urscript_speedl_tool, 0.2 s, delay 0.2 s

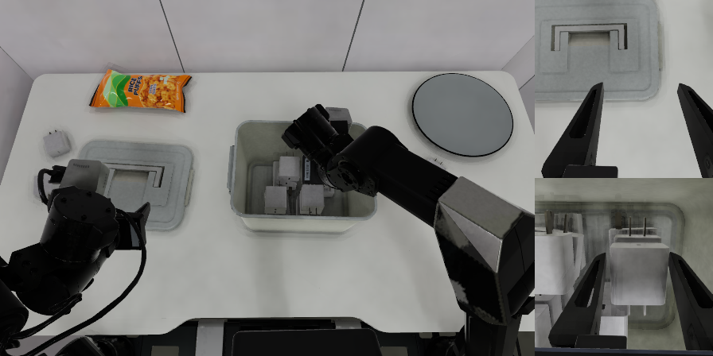R 115 594 266, 2 91 42, 100 -1 -3, 50. L -219 500 161, 4 71 70, 100 1 -7, 61. Camera 673, 0 92 38, 100 0 0

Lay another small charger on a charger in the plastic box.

speedl(in_tool([0.082, 0.083, -0.227, 0.03, 0.39, 0.35]), a=5) # right
rq_move(123) # right
speedl(in_tool([0.000, 0.000, 0.000, 0.00, 0.00, 0.00]), a=5) # left
rq_move(93) # left
